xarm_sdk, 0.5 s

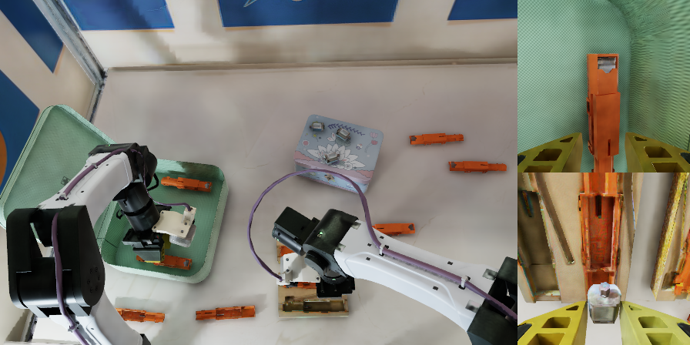R 189 -57 52, 1 -10 -99, 100 5 1, 19. L 233 302 46, -41 -15 -90, -91 11 40, 27. Camera 11 7 856, 45 11 -89, 5 -99 -10
right.set_servo_cartesian([189.4, -57.3, 52.0, 179.5, 6.0, 93.1])
right.set_gripper_position(174)
left.set_servo_cartesian([232.6, 301.7, 46.2, 156.3, -10.5, -92.1])
left.set_gripper_position(244)

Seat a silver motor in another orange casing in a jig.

right.set_servo_cartesian([187.6, -59.5, 43.8, 179.9, 6.0, 93.1])
right.set_gripper_position(117)
left.set_servo_cartesian([242.0, 299.8, 78.5, 156.5, -10.5, -92.1])
left.set_gripper_position(238)
